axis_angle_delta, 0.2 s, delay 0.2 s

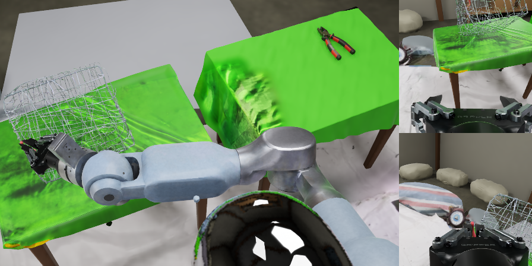R 631 262 255, 76 53 -37, 61 -78 12, 8. L 301 346 108, 79 -18 -59, -24 -97 -3, 103. Camera -79 106 1136, 55 -21 -81, -36 -93 0

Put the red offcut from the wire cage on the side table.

right position: -0.4 0.1 1.0; rotation: 0.04 -0.96 0.28 0.1; gripper: 0.0
